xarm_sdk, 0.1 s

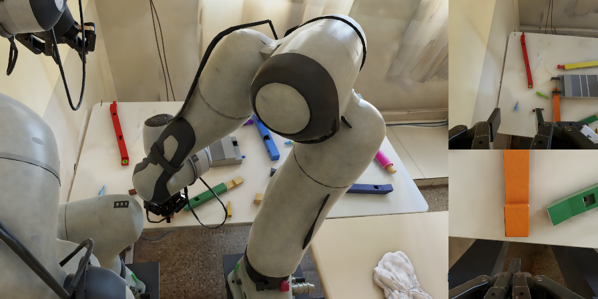R 182 47 66, -16 -1 -99, 8 -100 0, 0. L 312 223 530, 42 4 -90, 9 -100 0, 48. Camera -317 -1 922, 66 -13 -74, -12 -99 7
right.set_servo_cartesian([182.2, 47.4, 66.1, -179.9, 9.0, 4.7])
right.set_gripper_position(5)
left.set_servo_cartesian([312.2, 222.8, 530.4, -180.0, -25.2, 5.1])
left.set_gripper_position(461)

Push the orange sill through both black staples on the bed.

right.set_servo_cartesian([184.0, 45.7, 48.6, -179.9, 8.8, 3.8])
right.set_gripper_position(0)
left.set_servo_cartesian([312.2, 222.7, 530.5, -179.9, -25.2, 5.1])
left.set_gripper_position(462)
